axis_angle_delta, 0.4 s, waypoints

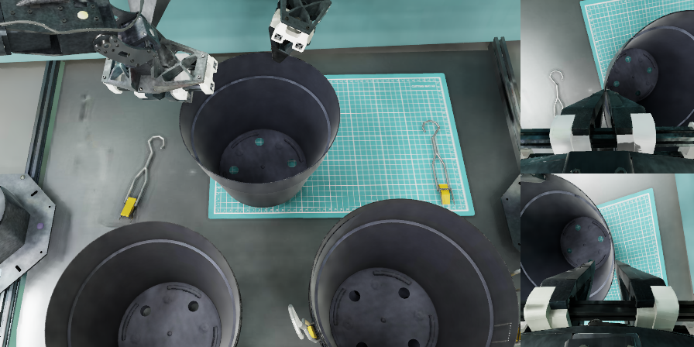R 224 -10 200, -13 36 -93, 95 -23 -22, 27. L 152 136 180, 22 -28 -94, -20 -95 24, 1. Camera -275 16 767, 45 1 -89, -1 -100 -2

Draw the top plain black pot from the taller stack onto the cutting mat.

right position: 1.3 0.5 0.6; rotation: 0.31 -0.48 -0.82 2.2; gripper: 2.8
left position: 0.0 0.5 -0.3; rotation: 0.66 0.06 0.75 0.7; gripper: 0.0
